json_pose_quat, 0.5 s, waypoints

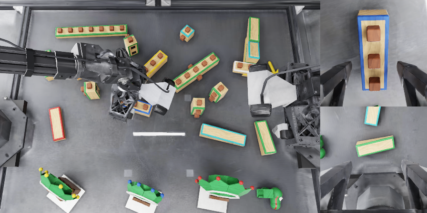R 0 -243 224, -1 11 -99, 100 -2 -1, 56. L 84 78 38, -2 1 -100, -95 31 2, 53. Camera -156 -1 806, 29 0 -96, 0 -100 0
{"right": {"position": [0.000, -0.243, 0.224], "rotation": [0.041, -0.715, -0.697, -0.034], "gripper": 0.056}, "left": {"position": [0.084, 0.078, 0.038], "rotation": [0.005, 0.585, -0.811, -0.008], "gripper": 0.053}}

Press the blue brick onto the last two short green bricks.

{"right": {"position": [0.000, -0.243, 0.225], "rotation": [0.042, -0.715, -0.697, -0.034], "gripper": 0.057}, "left": {"position": [0.086, 0.083, 0.022], "rotation": [0.003, 0.593, -0.805, -0.011], "gripper": 0.047}}
